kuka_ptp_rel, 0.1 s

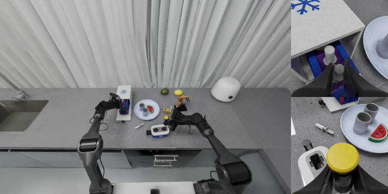R joints 8 85 -67 55 53 -84, 345 -102 147, 38 69 -62, 90 -43 7, 22. L joints 4 111 -97 -43 42 54, 532 228 115, 66 -37 -65, -49 -87 0, 13. Camera -64 31 822, 69 0 -73, -2 -100 -2

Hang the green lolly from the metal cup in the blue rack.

R: PTP_REL {A1 -0.15, A2 -0.05, A3 0.84, A4 0.67, A5 -0.29, A6 -0.89}
R: GRIP(0.0)
L: GRIP(0.0)
